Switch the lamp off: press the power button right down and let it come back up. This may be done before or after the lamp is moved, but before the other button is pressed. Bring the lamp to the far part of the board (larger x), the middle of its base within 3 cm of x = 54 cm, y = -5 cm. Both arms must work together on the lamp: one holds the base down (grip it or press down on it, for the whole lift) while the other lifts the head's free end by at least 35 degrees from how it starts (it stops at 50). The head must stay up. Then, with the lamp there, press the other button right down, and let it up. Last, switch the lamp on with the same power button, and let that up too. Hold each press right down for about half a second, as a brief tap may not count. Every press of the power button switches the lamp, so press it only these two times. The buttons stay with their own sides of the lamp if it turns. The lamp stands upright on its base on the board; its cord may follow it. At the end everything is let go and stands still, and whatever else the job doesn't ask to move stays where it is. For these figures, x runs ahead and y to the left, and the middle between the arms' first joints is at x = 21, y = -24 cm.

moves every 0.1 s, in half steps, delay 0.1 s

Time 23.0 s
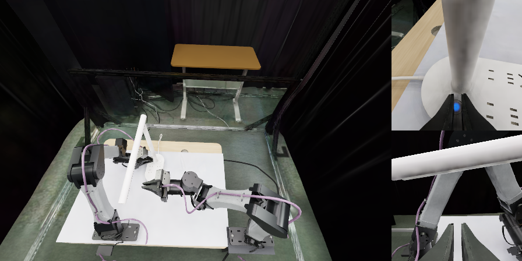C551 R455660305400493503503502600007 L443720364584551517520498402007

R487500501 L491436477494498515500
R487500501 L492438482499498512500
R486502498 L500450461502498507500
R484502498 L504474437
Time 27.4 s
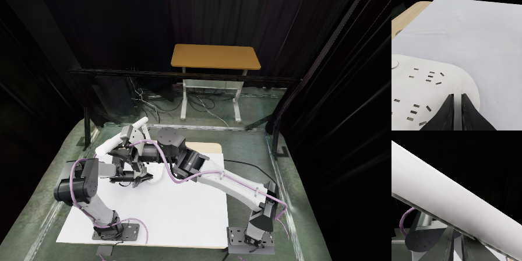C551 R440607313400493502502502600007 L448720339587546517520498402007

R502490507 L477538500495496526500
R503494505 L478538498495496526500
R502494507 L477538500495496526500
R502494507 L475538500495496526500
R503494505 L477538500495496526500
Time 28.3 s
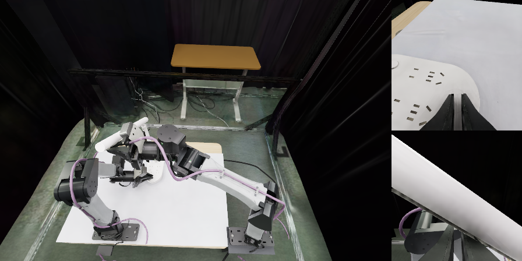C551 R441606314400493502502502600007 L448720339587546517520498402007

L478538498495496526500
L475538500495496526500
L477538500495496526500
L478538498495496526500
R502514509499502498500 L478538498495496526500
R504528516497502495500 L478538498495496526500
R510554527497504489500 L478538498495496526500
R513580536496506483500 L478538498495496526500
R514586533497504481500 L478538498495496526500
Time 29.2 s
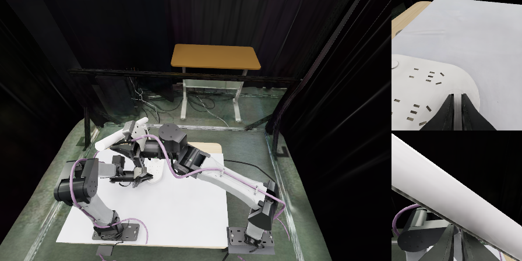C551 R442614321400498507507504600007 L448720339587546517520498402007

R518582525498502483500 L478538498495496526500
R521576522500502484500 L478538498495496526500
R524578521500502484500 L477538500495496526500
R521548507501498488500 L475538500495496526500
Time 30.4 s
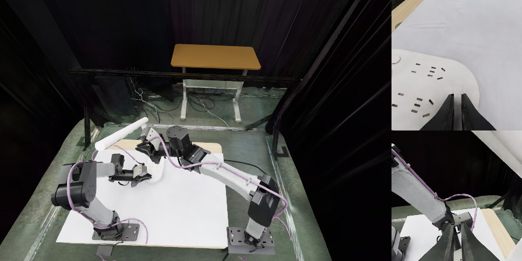C551 R449641337403518517518503598007 L446717340582554517521498402007

R512586511495498480500 L489446534499498506500
R511596515493498478500 L486456546497498505500
R515614522492500475500 L483452566
R511600515491498477500 L487464550
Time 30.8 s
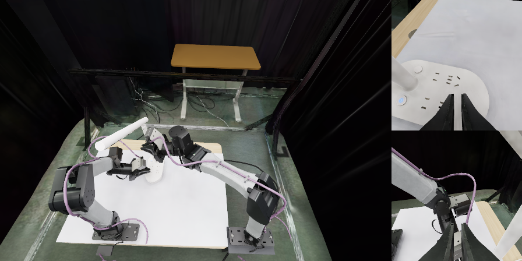C551 R451649343405523520521502598007 L444710347582555518521500402007

R511602513491498477500 L486474548
R513600514491498477500 L485482552
R518608519492500475500 L480480571
R515596512491500479500 L484480554
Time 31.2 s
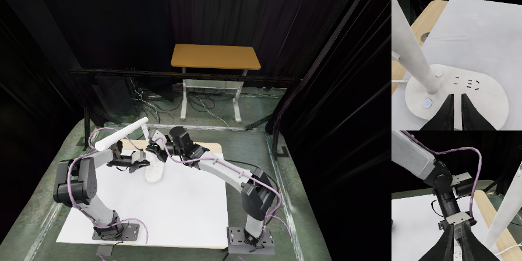C551 R453659348408531522524501597007 L443708356582555516521498402007

R515602512489500477500 L488488538
R515602512491500477500 L491498529
R519612521492502475500 L491506535
R517594513491500479500 L490502531
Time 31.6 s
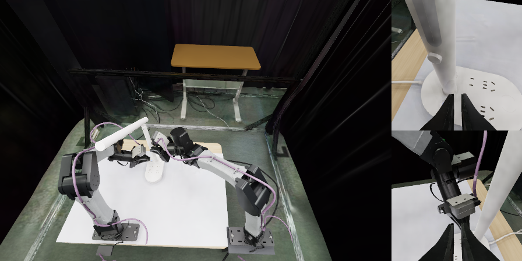C551 R455670353411538523526501597007 L442709361582555515521496402007

R519598513491502477500 L492496525505500503500
R519598513491502477500 L492492523507500504500
R521610522492502475500 L494494525507500504500
R517594513491502479500 L495492521507500504500
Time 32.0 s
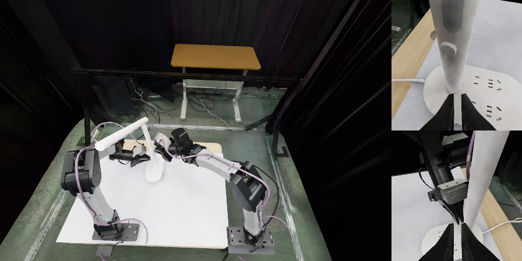C551 R457681358414545525529501596007 L442711362582556515521495402007

R512594511492500482500 L493490519507500504500
R504588509494500484500 L493486519509498504500
R499594512495498486500 L493486519509498504500
R494592515497498489500 L494486517507498504500
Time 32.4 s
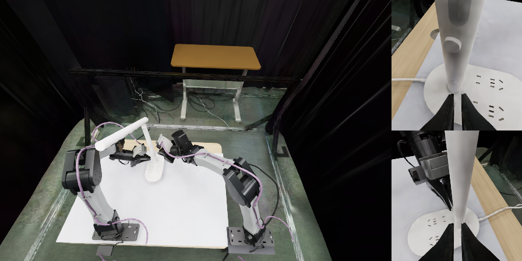C551 R458695362419553525531502595007 L442711363582556515521495402007

R489576512500498494500 L492486515507500504500
R484554506 L495486513505500503500
R483538502 L496488509
R484530500 L498494501
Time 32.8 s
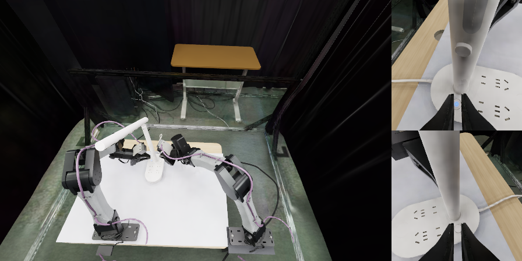C551 R458706364421556525532502595007 L441710365581556517521498402007

R484528498 L499496498
R487526495 L499496498
R487526493 L500496500
R488526491 L500496500
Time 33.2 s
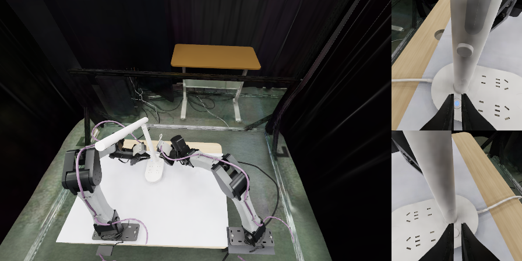C551 R456708366421555526532501595007 L441710364581557516521497402007

R488528491 L500496502
R490528491
R490524489
R493518488
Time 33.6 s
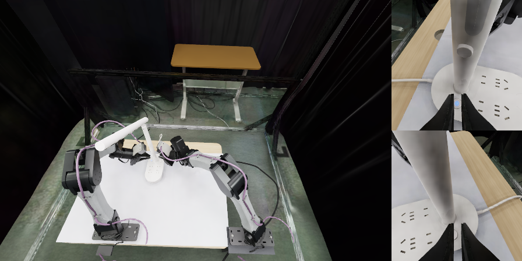C551 R456711367420555526532501595007 L441710364581557516521497402007

R493514488
R495512488
R495512486
R495514486
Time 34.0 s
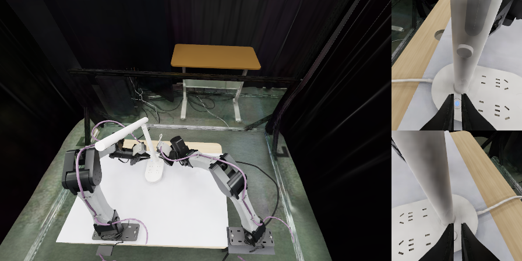C551 R455711367420554527532500595007 L441710364581557516521498402007

R497514487
R497514489
R497510489
R499506489
R498504491
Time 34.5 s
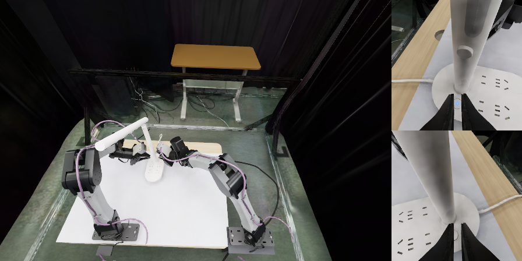C551 R455712366421555526531500595007 L441710364581557516521498402007

R501504494
R501502496
R501504496
R501502496
R503502497
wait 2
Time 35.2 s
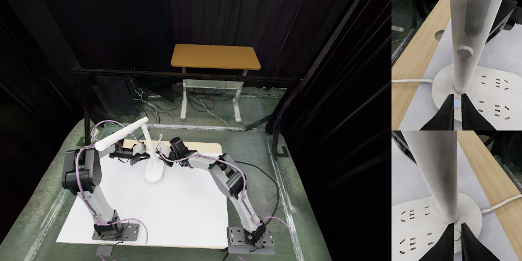C551 R455713365420555525531501595007 L441710364581557516521498402007

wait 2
R499508498
R499520496
R497530495
R495538495
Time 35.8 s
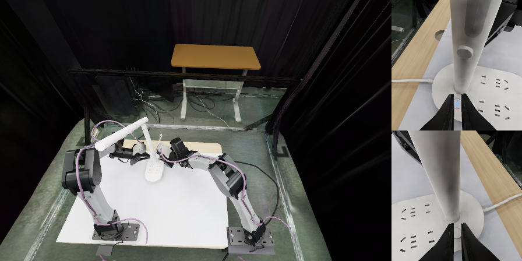C551 R455714365420555525530501595007 L441709364581557516521498402007

R495540497
R496536499
R498532501
R501526504
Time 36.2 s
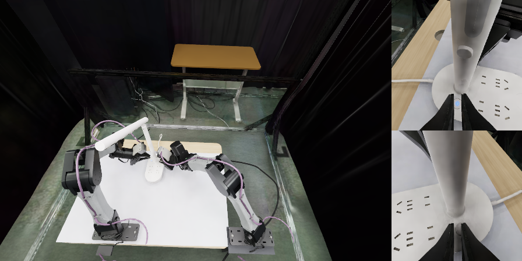C551 R455720364420556524530501595007 L441709364581557516521498402007

R503528503
R506532500
R509538498
R511542499495502495500
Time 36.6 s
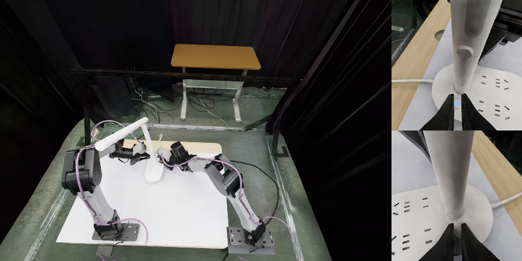C551 R454720364419552525529499596007 L441709364581557516521498402007

R513548497493502494500
R516554496492504492500
R516554494492504492500
R516552494490504489500
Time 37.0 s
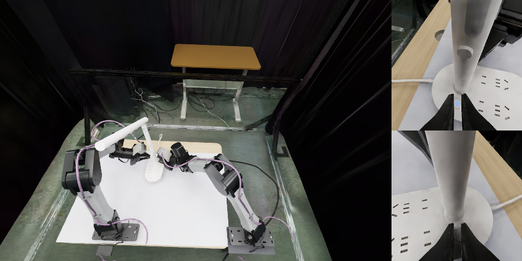C551 R454720364418550526529498596007 L441709364581557516521498402007

R518550494490504489500
R518550494490504489500
R518550494490504489500
R518550494490504489500
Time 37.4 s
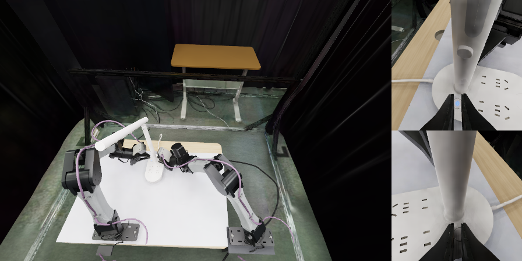C551 R454720364417550526529498596007 L441709364581557516521498402007

R518550494488504489500
R516548494489504487500
R516548494489504487500
R516548494491504487500
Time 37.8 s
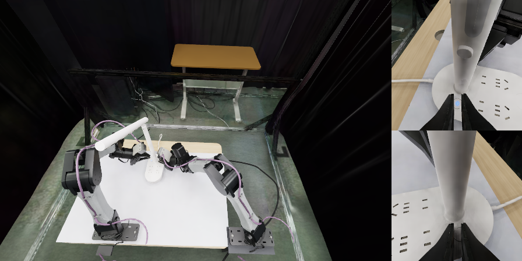C551 R454720364417549525528498596007 L441709364581557516521498402007

R516526496489504487500
R513502497489504487500
R510480501489504487500 L502510499
R508458502490504489500 L505522497
R510460502494504490500 L507536496
R508464500496504493500 L513552491
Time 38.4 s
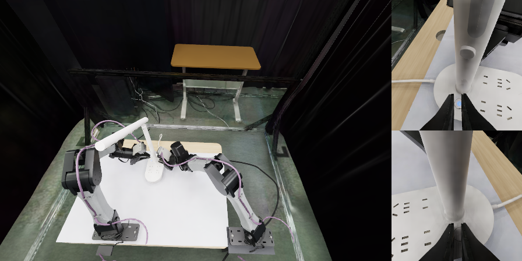C551 R454720364419555523529502596007 L441710365581556518521501402007

R505464503 L514558487
R505466505 L511562488492498498500
R504466507 L507562487490498499500
R505466505 L508558485490500499500
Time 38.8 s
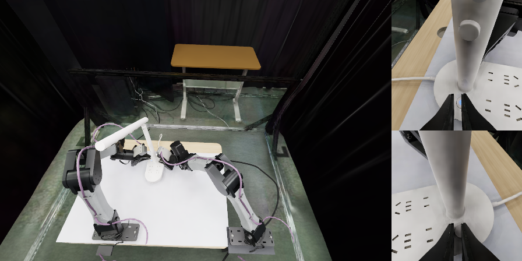C551 R455720364420556523529502596007 L441715365580556520522503403007

R502466507 L507552487490500499500
R498466508505502503500 L506550485490500499500
R491466510508502508500 L504550483488500499500
R489464512508500508500 L503550480488500499500
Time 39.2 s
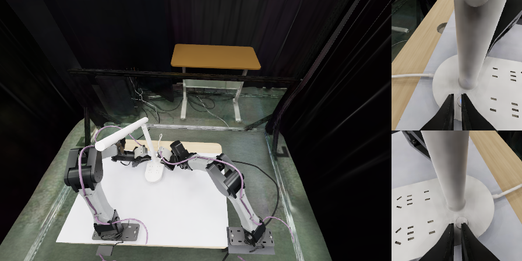C551 R457720363423560523531503595007 L441718366580556520522504403007

R489468512508500508500 L503550480488500499500
R489476510506500508500 L505544479488502499500
R492484506507500506500 L507538479488502499500
R495492505503500505500 L507534481488502499500
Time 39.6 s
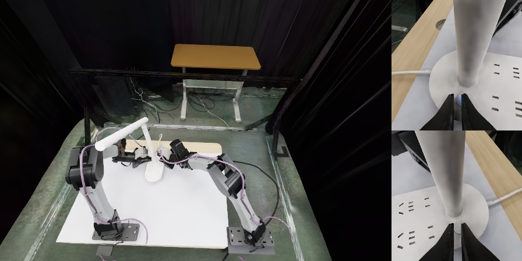C551 R456717364421557524531501595007 L441720366580556520522503403007

R498496501 L507534481488502499500
L507534481488502499500
L507534481488502499500
R500504498 L504532483490500499500
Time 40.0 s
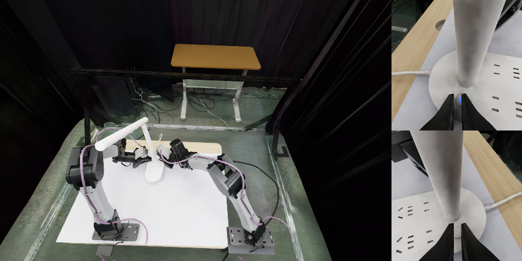C551 R455716365421555525531501595007 L442720366582554520522502402007

R500504498 L500530484491500504500
R501504496 L498530483490500506500
R501504496 L499530481490500506500
R500504498 L498530483490500506500
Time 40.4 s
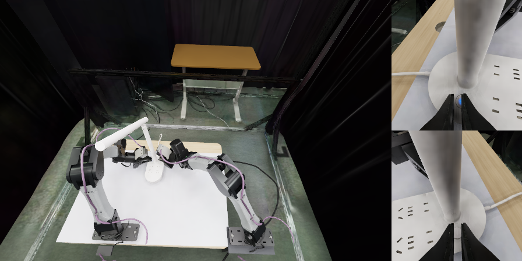C551 R455715365421555525531501595007 L442720366582553520522502402007

R502504499 L498528483490500506500
R500504498 L498528485490500506500
R501504496 L498528485490500508500
R501504496 L498528485490500508500
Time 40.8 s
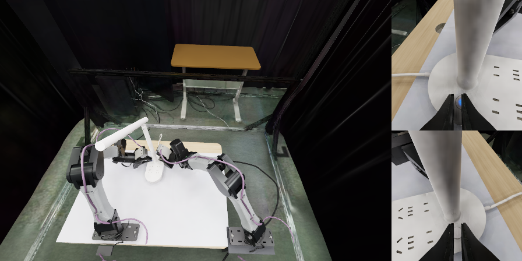C551 R455715365421555525531501595007 L442720366583552520522502402007

R500504498 L498528485490500508500
R500504498 L498528485490500508500
R500504498 L498528485490500508500
R500504498 L498528485490500508500
L498528485490500508500
R500504498 L498528485492500508500
R502504499 L498528485492500508500
R502504499 L498528485490500508500
L496528484489500510500
L496528484489500510500
L496528484489500510500
R502504499 L498528485489500510500
R512496495 L495508486489500510500
R522490493 L493488488489500510500
R547468485502498500505 L469456484489500510500
R564440483504498501505 L447426482492500508500
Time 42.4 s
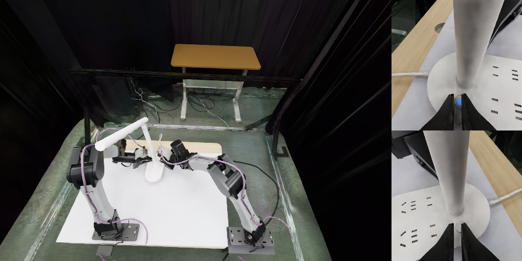C551 R458717362421557523530503595008 L441720365582554517521499402007

R569430487505500503540 L431412480497500505540
R557434494505500503540 L428406484503500503540
R541454492504498501533 L443416479504502501520
R534478488500496498513 L460428477
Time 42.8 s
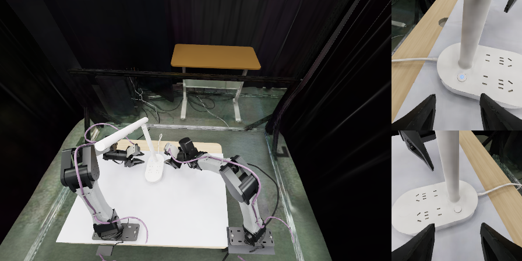C551 R468705361420554526532501595056 L430712363580557517523497403046

R528492487499496496506 L474438481504504499500
R525494490499498496528 L476440488507504498540
R520492495500498498528 L480442491507502498540
R516490496502498499515 L481444495506502500523
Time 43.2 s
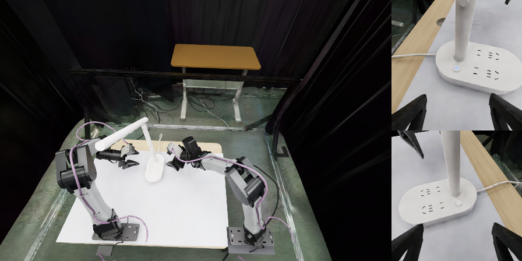C551 R471703359420555525531502595088 L426708361581557515522496402086

R515490498 L483448496506500500500
R513490497 L484452498506500500500
R513490497 L484452498506500500500
R513490499 L484452500506500500500
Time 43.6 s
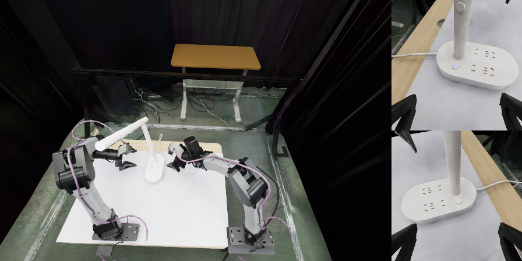C551 R473702359420555525531502595088 L423706360581557515521496402089

R513494499 L488456499506500500500
R508496500 L492460500
R506500500 L496466499
R506498501 L498466501
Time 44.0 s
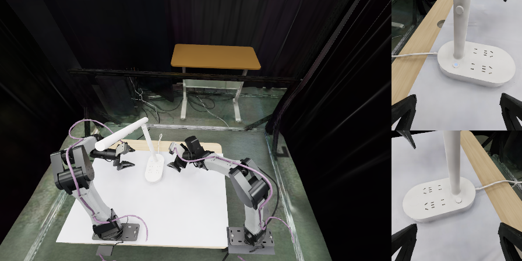C551 R474701359420555525531502595088 L422705360581557515520496402089

R504498499 L495466503
R504498501 L495466503
R504498501 L497468503504498499500
L500474502
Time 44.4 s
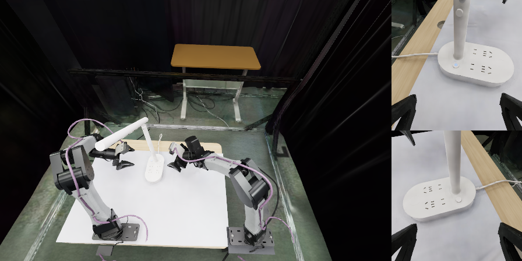C551 R474701358421555525530501595088 L421702360581557515521497402089

L501484502
L501492502
hold
hold
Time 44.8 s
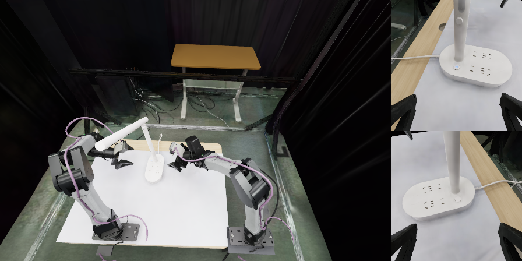C551 R474701359421555525530501595088 L421701360580557516521498402089

hold
hold
hold
hold
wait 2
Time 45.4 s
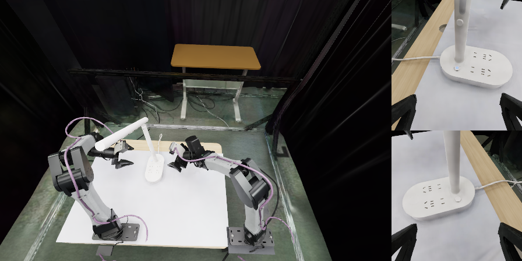C551 R474701359421555525530501595088 L421700360581557516521498402089

hold
hold
hold
hold
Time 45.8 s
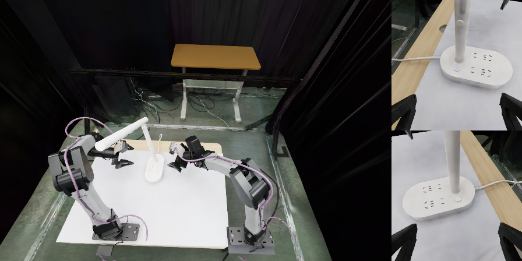C551 R474701359421555525530501595088 L421700360581556516521498402089

hold
hold
hold
hold
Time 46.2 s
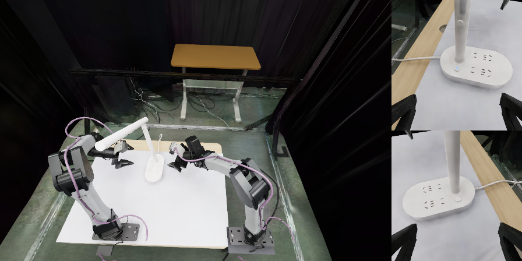C551 R474701359421555525530501595088 L421700360581556516521498402089

done
